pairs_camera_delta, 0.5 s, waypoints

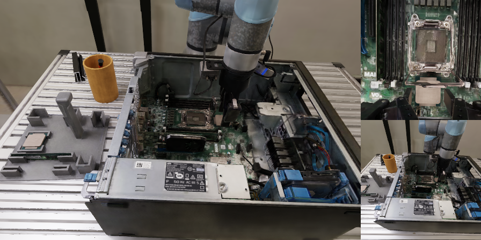R 123 -11 613, -5 70 72, 2 -72 70, 54. Camera 470, 5 -70 -72

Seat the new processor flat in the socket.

position x=-1 y=+7 z=+7 rotation rx=+0.1 ry=-0.1 rz=-0.2 grip=-40
